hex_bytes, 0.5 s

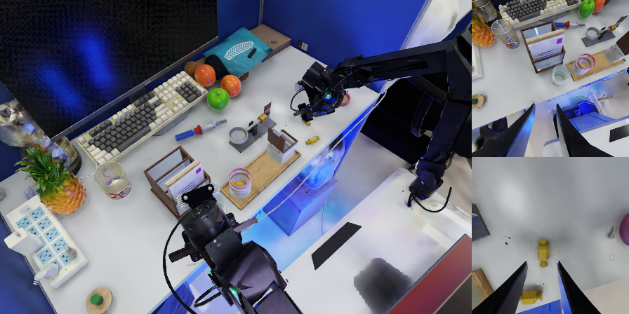R 245 728 661, -14 94 30, 91 0 41, 41. L -58 579 218, -26 77 58, 91 0 41, 31. Camera 766, 0 83 56, 100 0 0

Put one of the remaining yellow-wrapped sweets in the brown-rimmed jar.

7FB8028B4800800800862800800800800800800A21
